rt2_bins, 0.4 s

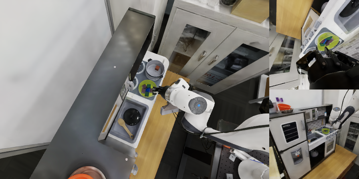R 704 -256 81, 43 -34 -84, 83 52 21, 33. Camera 744 28 841, 11 -28 -95, -93 -36 0

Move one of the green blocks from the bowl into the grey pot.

0 144 142 133 120 146 103 152
